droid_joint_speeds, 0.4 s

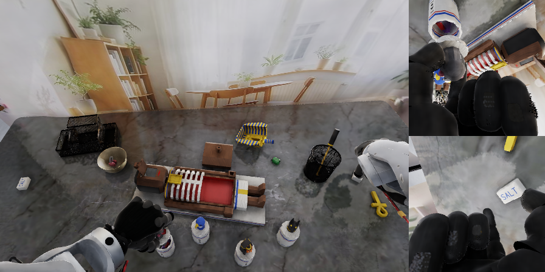R joints -29 -32 -4 -65 -33 24 21, 519 -527 57, -8 -11 -99, -81 58 0, 52, tips -30 -117 220, -13 -178 208, -6 -114 116, 1 -118 100, 4 -112 83. L joints 54 -22 -1 -130 54 34 -5, 304 96 120, -8 -33 -94, 97 -25 1, 25, tips -12 150 194, -5 175 187, -14 134 98, -5 130 90, 3 129 80. Camera 93 -19 711, 66 1 -75, -1 -100 -2

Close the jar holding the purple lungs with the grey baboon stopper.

[0.00, 0.00, 0.00, 0.00, 0.00, 0.00, 0.00, 0.42, 0.000, 0.000, 0.000, 0.000, 0.000, 0.000, 0.000, 0.000, 0.000, 0.000, 0.000, 0.000, 0.000, 0.000, 0.000, 0.05, -0.06, 0.04, 0.08, 0.06, 0.04, 0.08, 1.00, 0.000, 0.000, 0.000, 0.000, 0.000, 0.000, 0.000, 0.000, 0.000, 0.000, 0.000, 0.000, 0.000, 0.000, 0.000]
